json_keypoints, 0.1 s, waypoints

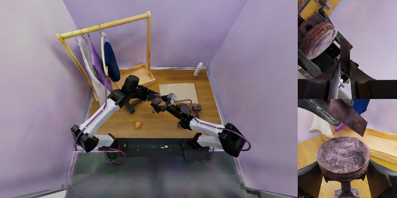R 249 -8 251, 57 81 16, 82 -58 -1, 71. L 247 -6 333, 38 -75 -54, 64 -21 74, 16. Camera -143 40 976, 49 0 -87, -1 -100 0
{"right": {"points": [180.6, -105.1, 231.8, 211.8, 17.7, 251.8, 285.8, -34.4, 251.1]}, "left": {"points": [201.0, 84.3, 397.7, 258.1, -9.9, 346.8, 235.0, -2.4, 319.9]}}

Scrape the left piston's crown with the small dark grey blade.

{"right": {"points": [181.0, -105.0, 231.6, 229.3, 5.8, 251.5, 270.2, -23.3, 251.2]}, "left": {"points": [202.8, 86.6, 399.2, 254.8, -4.7, 340.5, 242.0, -0.3, 325.7]}}
